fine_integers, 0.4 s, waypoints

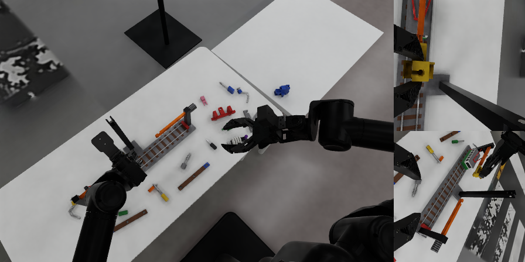R 400 -274 270, 64 51 -57, 61 -79 -1, 55. L 613 28 179, 52 -1 -85, -1 -100 1, 28. Camera 242 6 1053, 28 -27 -92, -69 -72 0
40015,-27423,26966,-24050,-8183,-12512,5527,61320,2754,17886,30122,-62,8487,2772

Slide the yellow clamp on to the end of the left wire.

40028,-27417,26967,-24050,-8172,-12526,5592,61224,3440,17818,30130,-111,8498,0
